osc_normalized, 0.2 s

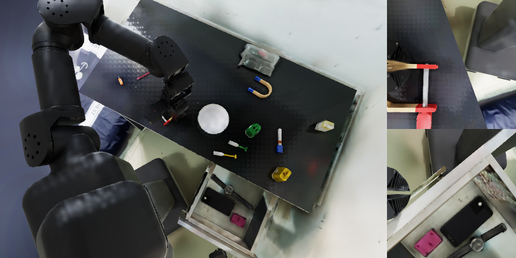R 161 -297 -47, 3 26 -97, 99 -12 -1, 4. L 270 258 15, -18 -4 -98, -20 98 0, 6. Camera 228 19 808, 11 19 -98, 87 -49 0

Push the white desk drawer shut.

[0.121, 0.076, 0.001, 0.065, -0.005, -0.045, 0.93, 0.000, 0.000, 0.000, 0.000, 0.000, 0.000, 1.00]
